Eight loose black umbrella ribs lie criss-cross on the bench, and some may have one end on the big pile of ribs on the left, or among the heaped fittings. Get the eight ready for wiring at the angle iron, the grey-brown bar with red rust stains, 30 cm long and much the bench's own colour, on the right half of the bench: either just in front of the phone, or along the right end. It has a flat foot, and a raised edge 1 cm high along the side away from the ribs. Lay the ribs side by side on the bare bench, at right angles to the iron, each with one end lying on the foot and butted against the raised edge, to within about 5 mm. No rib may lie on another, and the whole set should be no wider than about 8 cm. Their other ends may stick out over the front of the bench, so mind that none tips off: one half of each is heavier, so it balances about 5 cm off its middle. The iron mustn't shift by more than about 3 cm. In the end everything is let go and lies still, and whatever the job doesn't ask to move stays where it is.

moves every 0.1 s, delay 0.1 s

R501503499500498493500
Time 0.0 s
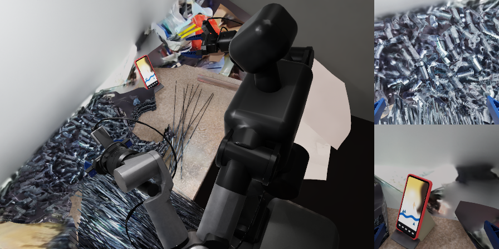C553 R496695509405525519520498598102e618705476 L426700367438556554566501575102e506693287

R503505499499497485500
R503502501500496483500
R502502501501496483500
R503504501501497483500
R503504499500496483500
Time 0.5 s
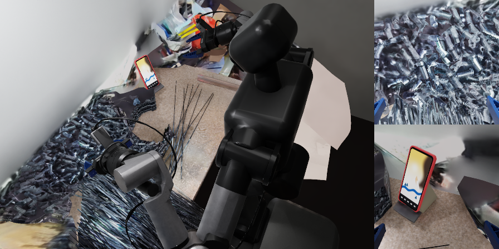C553 R498699509414550514513496599102e615693489 L426700367438556554566501575102e506693287

R503504499500496482500
R503504501500496483500e487448527
R504505500500496483500e489443523
R506507502501497482500
R506506501501497482500
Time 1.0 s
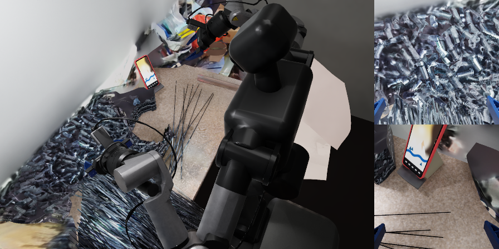C553 R500702507434575507504494600102e607670502 L426700367438556554566501575102e506693287

R506504500500496482500e478448509
R508503499500496483500e476456506
R510502503501497483500
R510502498500496483500
R508500495499496484500
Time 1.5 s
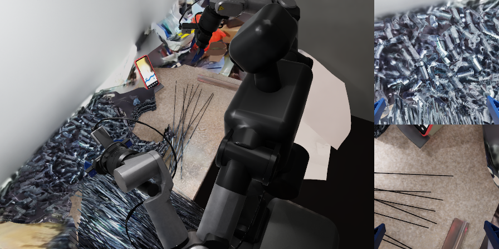C553 R506706507462593503495495600102e595651506 L426700367438556554566501575102e506693287

R511499494499496483500e476461497
R516497498501497483500
R523494496501497484500
R527492496501497486500e493461489
R524492497501498489500e497468490
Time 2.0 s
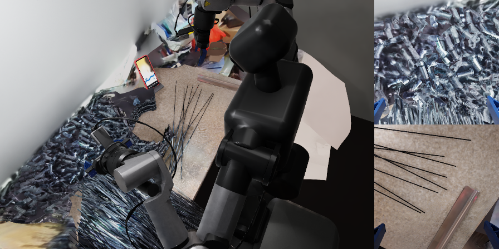C553 R515706503491600499487500599102e584638505 L426700367438556554566501575102e506693287

R512494500501499495500
R508495500
R511497497500500499500
R512498496
R510498497
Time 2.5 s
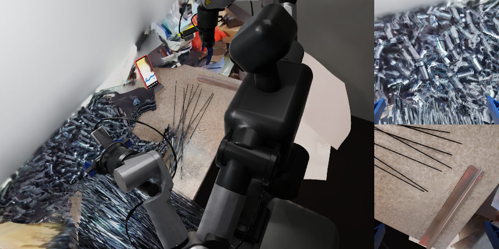C553 R522704501498600500486500599102e586631502 L426700367438556554566501575102e506693287

R508499497
R507499497
R507499498
R506499498500500499500
R506499497
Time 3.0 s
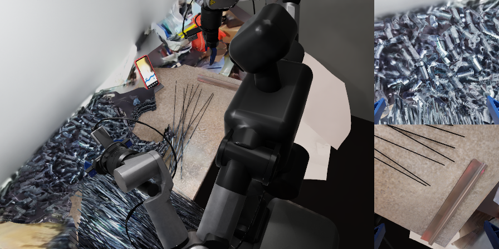C553 R526703500499600500485500599102e589630502 L426700367438556554566501575102e506693287

R504499498
R502499500
hold
hold
hold
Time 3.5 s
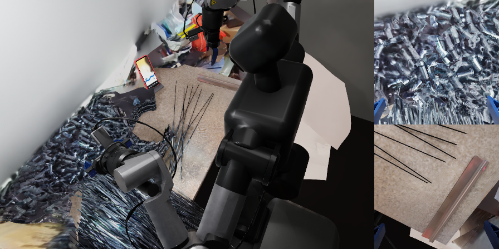C553 R527703500499600500485500599102e589629502 L426700367438556554566501575102e506693287

R487502493500495500500
R474504487500491500500
R475504488500492500500
R475504488500492500500
R470505485500490500500
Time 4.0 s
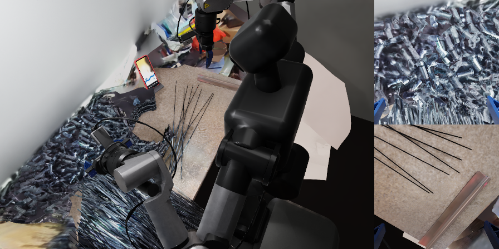C553 R519704496500600500475500597102e581629501 L426700367438556554566501575102e506693287

R467506483500489500500
R479504490500493500500
R479504490500493500500
R473504488500491500500e473495490
R472505486500491500500e472495488
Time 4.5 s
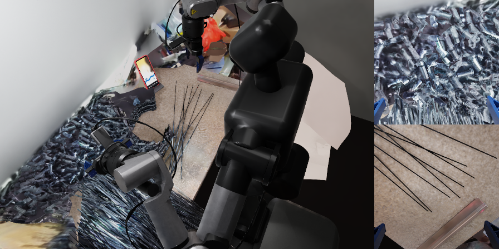C553 R506707489500600499460500592102e568629499 L426700367438556554566501575102e506693287

R478503491501494500500
R482503492500495500500
R485502493500495501500
R488502494500496501500
R490502495500497500500
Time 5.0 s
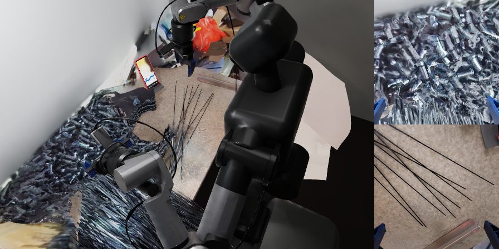C553 R496708485500600500450500587102e558628494 L426700367438556554566501575102e506693287

R492502496500497500500
R493501496
R493501497500498500500
R494502497
R495502497500498500500
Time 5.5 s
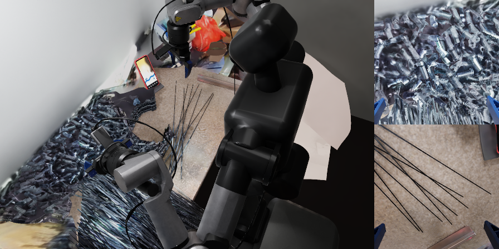C553 R492708483500600500447500585102e554629493 L426700367438556554566501575102e506693287

R496501497e495496495
R497501498e497496496
hold
hold
hold
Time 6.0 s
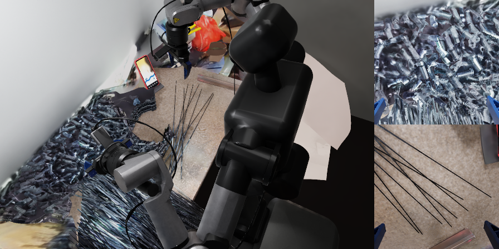C553 R491709482500600500445500584102e553628492 L426700367438556554566501575102e506693287

R503503486499494501500
R506506472497488502500
R509506466497486502500
R510507466497486502500
R507505475498490502500
R507505475498490502500
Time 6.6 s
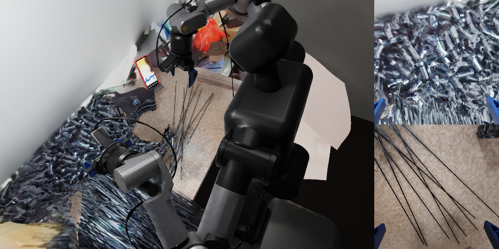C553 R495712468497600495430501571102e555627492 L426700367438556554566501575102e506693287

R508506470497488502500
R507505475498490501500
R508506475498490501500
R509507469497487502500
R508506475498490501500
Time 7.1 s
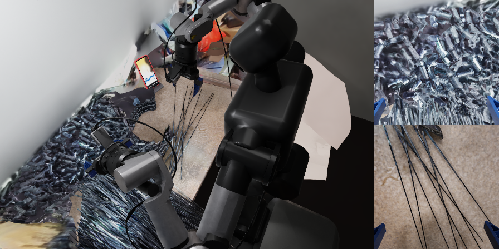C553 R498715455495599490418501557102e555627492 L426700367438556554566501575102e506693287

R507506477498491501500
R506506476498490502500
R507505477498490501500e494508501
R506504483499493501500e495508501
R505504486499495500500
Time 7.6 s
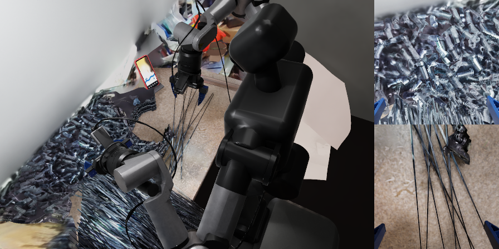C553 R501717444494599486409500542102e553629492 L426700367438556554566501575102e506693287

R504503488499496500500
R503502489499496501500
R503502491499496501500
R503502492499497500500
R502502493499497500500
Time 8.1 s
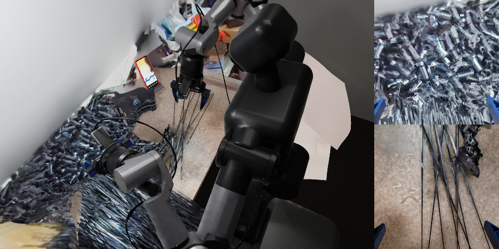C553 R502718438494599484407500536102e551630491 L426700367438556554566501575102e506693287

R502502493
R503502493499497500500
R502502494
R501501497
hold
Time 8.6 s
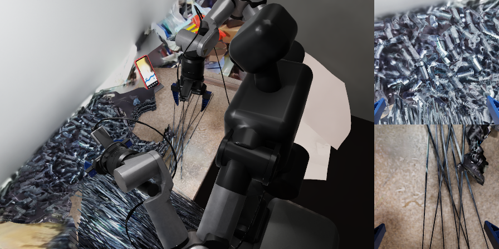C553 R503719436495598483405500532102e550630491 L426700367438556554566501575102e506693287

hold
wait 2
R498514501502498500460
R494527504505497499460
R494535505506497497460
R492535506505496498460
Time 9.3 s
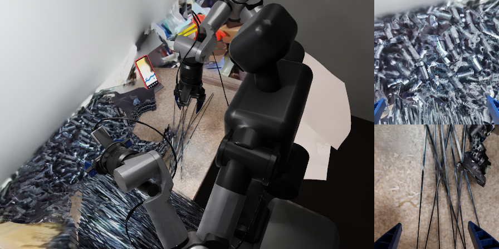C553 R501726437495599487404499529062e546633489 L426700367438556554566501575102e506693287

R494530505504497498460
R494528505504497498472
R493527505505497499488e486521493
R495524504504498498500e488520494
R497519502502499498500
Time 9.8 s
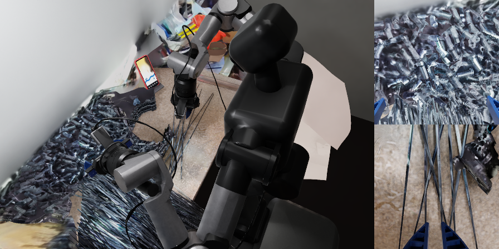C553 R497740439498600496403499522012e538641485 L426700367438556554566501575102e506693287

R497516504503498499500
R498513503
R498510502
R498508502501499500500
R498508502
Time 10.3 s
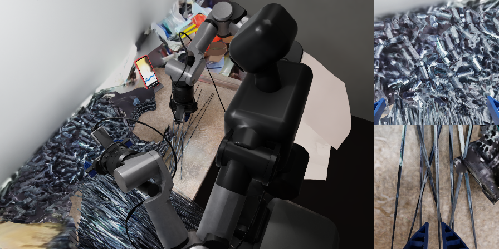C553 R496747440500600499402500520012e534646483 L426700367438556554566501575102e506693287

R498507501502499499500
R498507502
R498507502
R499505502
R500502501
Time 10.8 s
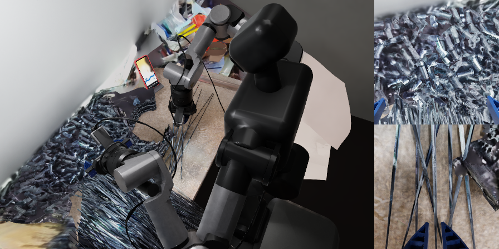C553 R495750441500600501402500519012e533648481 L426700367438556554566501575102e506693287

hold
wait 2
R500506502
R500511502
R500512502
R500510501501500500500
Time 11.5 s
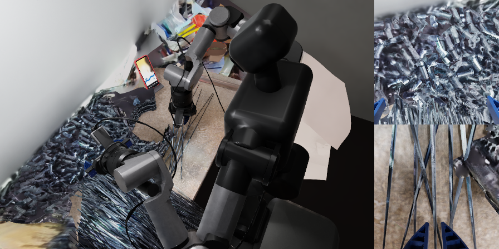C553 R495753441500600501402500519012e532649481 L426700367438556554566501575102e506693287

R500506501
R501506500e500510502
R500506500e501511502
R501507499
R500506500
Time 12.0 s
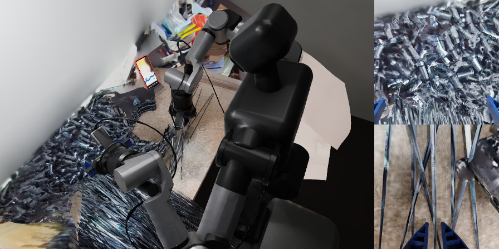C553 R495757442500600502402500518012e532653481 L426700367438556554566501575102e506693287

R500504500
R500502500500500500488
R500501500500500500488
hold
hold
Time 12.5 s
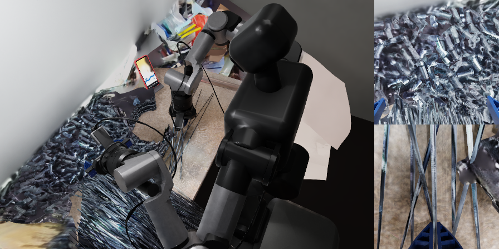C553 R495758441500600502402500518004e532654481 L426700367438556554566501575102e506693287

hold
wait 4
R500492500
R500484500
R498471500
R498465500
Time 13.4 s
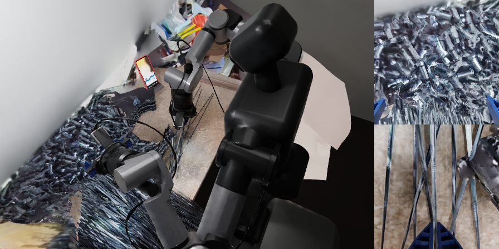C553 R496754442501600501402501519003e532652481 L426700367438556554566501575102e506693287

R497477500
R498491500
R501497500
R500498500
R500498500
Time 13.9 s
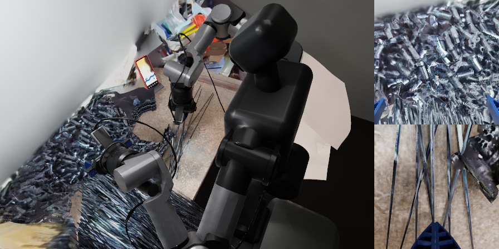C553 R495747441500600501402500519000e534648482 L426700367438556554566501575102e506693287

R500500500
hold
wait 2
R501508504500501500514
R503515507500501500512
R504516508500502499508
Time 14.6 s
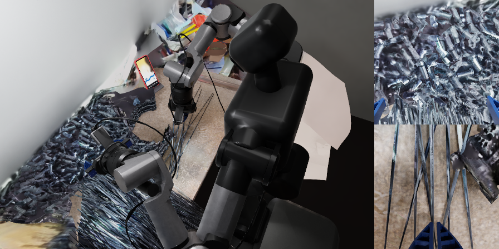C553 R495749442500600502402500518008e534648482 L426700367438556554566501575102e506693287

R502513506
R501510504
R501509502
R501508502499501500500
R501506501
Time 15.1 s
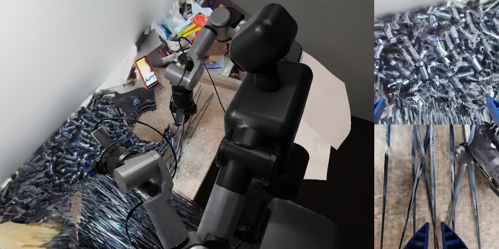C553 R496755444501600501402500520012e534651483 L426700367438556554566501575102e506693287

R500505502
R500506501
R500507500
R500505500
R500503500
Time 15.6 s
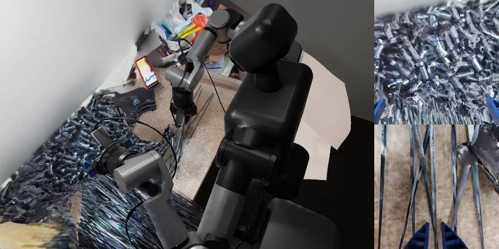C553 R496757445501600501402500521012e534653484 L426700367438556554566501575102e506693287

hold
hold
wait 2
R500500500500500500488
R500500500500500500488
hold
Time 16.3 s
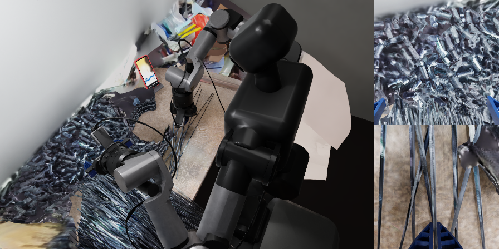C553 R496758445501600501402500521004e534653483 L426700367438556554566501575102e506693287

hold
hold
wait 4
R500492500
R500484500
R499472501
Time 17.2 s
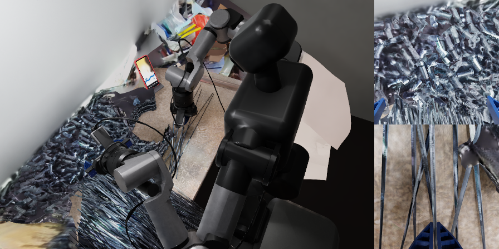C553 R497756445501600501402501521003e534652484 L426700367438556554566501575102e506693287

R499465500
R498477500
R498492500
hold
hold
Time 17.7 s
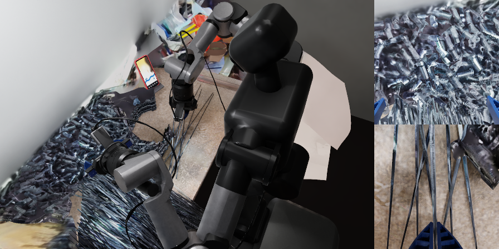C553 R496747445500600501402500521003e537647485 L426700367438556554566501575102e506693287

R515498501500502500497
R530498501500504500497
R533499501
R534499499500502500497
R535500499500504500497
R537501498499504500497
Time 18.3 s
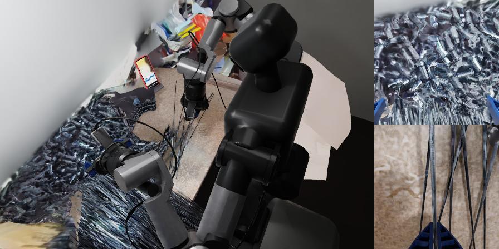C553 R510747445500600501404500527003e542645490 L426700367438556554566501575102e506693287

R525501499
R526503498499502499497
R531504497500504500497
R538506496500504499497e513511511
R526504497e510511508
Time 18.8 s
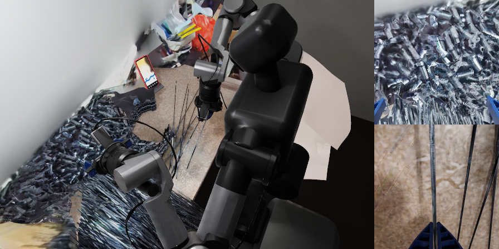C553 R525748444499600501406499534003e548644494 L426700367438556554566501575102e506693287

R522509499499501499497
R521513502499502500497
R525514501
R520511501500502499497
R514510502
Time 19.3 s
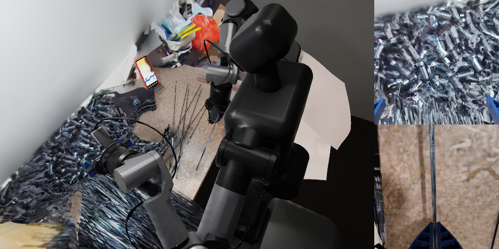C553 R536753444500600500407500537003e552650498 L426700367438556554566501575102e506693287

R509510504e509515506
R506509504e510515506
R505508502
R503506502
R503505504
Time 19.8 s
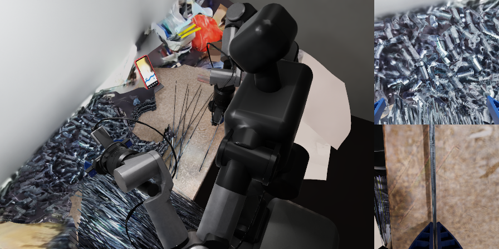C553 R539757446500600500407500537003e555655500 L426700367438556554566501575102e506693287

R503504505
R503504506
R502503504e509505504
R501501502e507505503
hold
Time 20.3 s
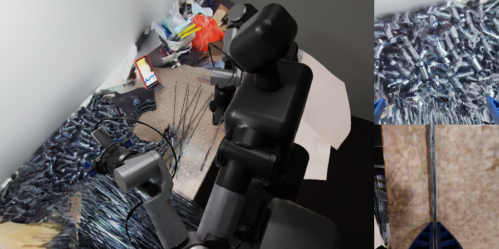C553 R541759448500600500407501537003e557657501 L426700367438556554566501575102e506693287

hold
hold
R501502503
R501504504500499501497
R501504503
R502502501
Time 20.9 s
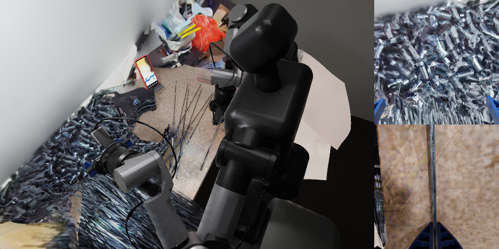C553 R540760449499600500407499537003e559658501 L426700367438556554566501575102e506693287

hold
hold
hold
R501500500500500499514
R501500500500500499509
R499500500500500500505
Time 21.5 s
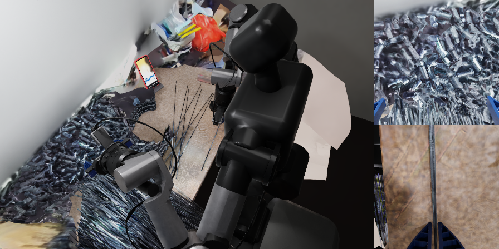C553 R541760449500600500407500537010e559657502 L426700367438556554566501575102e506693287

hold
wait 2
R498486499
R496473499
R479478499
R466488497
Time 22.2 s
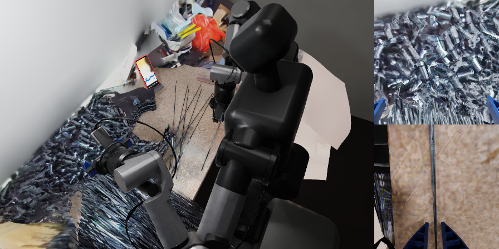C553 R540754448501600499407501537012e558654501 L426700367438556554566501575102e506693287

R465493496
R465496495501501501500
R464498495
R464499495
R464499496
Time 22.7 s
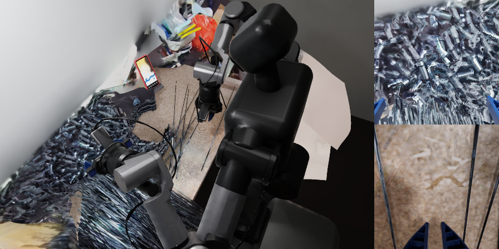C553 R523752446501600500407501537012e549653496 L426700367438556554566501575102e506693287

R463499495
R464499495501501500500
R465499495
R467499496
R471499497e484496484
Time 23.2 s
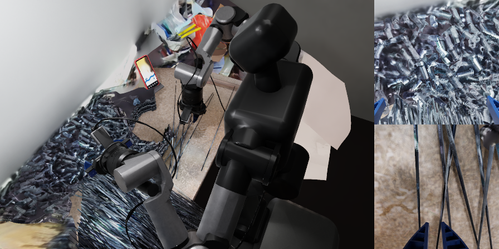C553 R505752443501600501407501538012e539654489 L426700367438556554566501575102e506693287

R478499497e486495486
R482499498
R486500498
R488500498501501500500
R490499499
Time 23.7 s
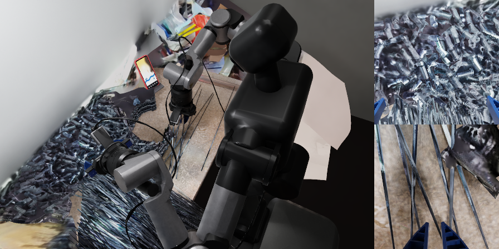C553 R495752442501600501408500538012e534653483 L426700367438556554566501575102e506693287

R492499498
R493499499
R494500499e495494493
R494500499e495493493
R493499500
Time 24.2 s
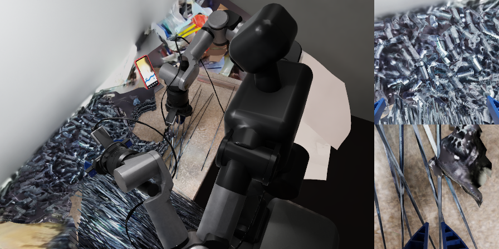C553 R491752441501600501408500539012e532653480 L426700367438556554566501575102e506693287

R496500499
R499500500
hold
hold
R501506500
R501511500
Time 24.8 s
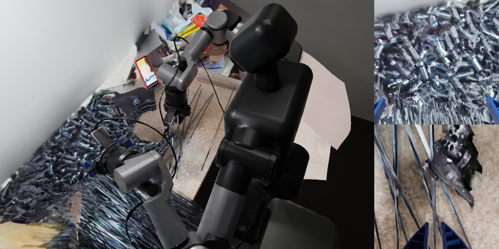C553 R490752441500600502408500538012e531652479 L426700367438556554566501575102e506693287

R501512500
R501510500
R501507500
R501507500
R500507500
